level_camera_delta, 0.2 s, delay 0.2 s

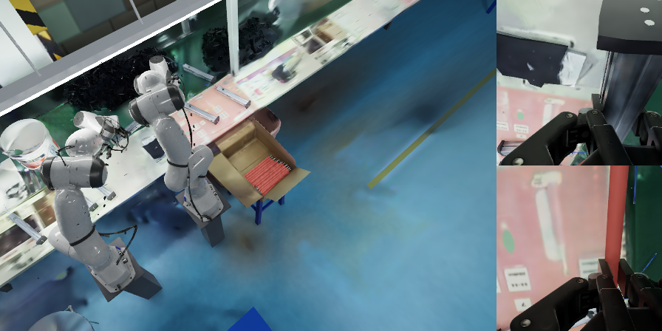R -440 1553 1200, -1 100 -2, -56 2 83, 14. L -652 1539 996, 29 88 37, -78 0 63, 32. Camera 1675, 1 89 46, 100 -1 0

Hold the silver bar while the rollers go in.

R491499486500500500486 L500500500500500500469
